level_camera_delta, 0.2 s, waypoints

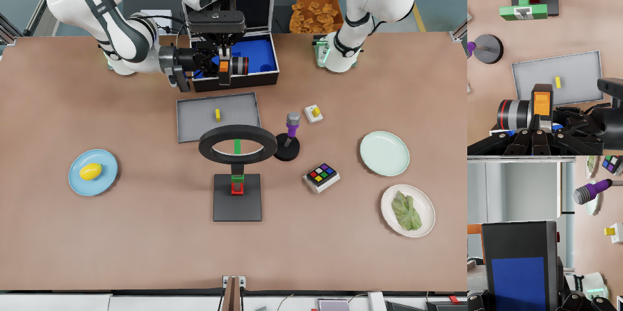R -24 620 550, 100 -2 -7, 2 100 0, 73. L -34 528 506, 3 100 -3, -100 3 5, 1. Camera 943, -1 94 33, 100 1 0

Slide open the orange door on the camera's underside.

R500500500500500500459 L495517496499500502499
